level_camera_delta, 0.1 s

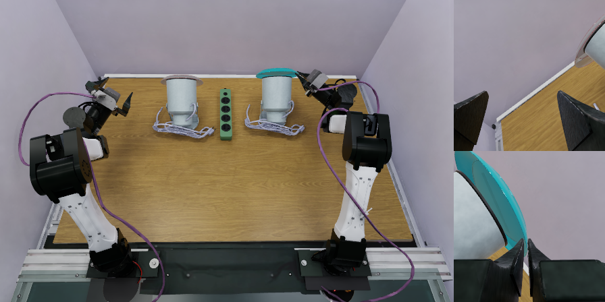R 263 679 751, -71 -20 67, 62 -62 48, 4. L -345 645 647, 44 -23 87, 81 53 -26, 82. Camera 854, 1 85 53, 100 -1 0

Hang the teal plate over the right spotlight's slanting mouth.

R501502498499500500496 L500500500500500500501
